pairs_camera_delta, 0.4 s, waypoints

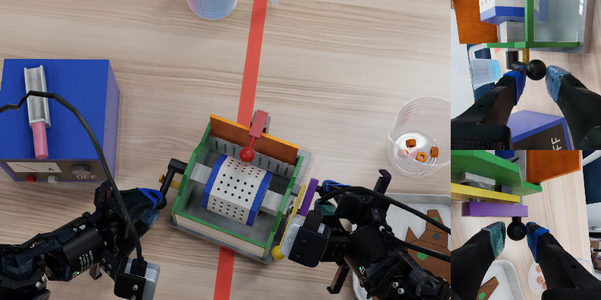R 122 53 872, -33 -52 79, 27 -85 -45, 19. L -86 65 879, 68 -39 62, -20 72 67, 20. Camera 913, 0 -33 -94

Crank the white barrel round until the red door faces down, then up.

R: position x=+1 y=+3 z=+10 rotation rx=+0.3 ry=+0.1 rz=+0.3 grip=-3 | L: position x=+7 y=+1 z=-1 rotation rx=-0.2 ry=+1.2 rz=+0.5 grip=-4
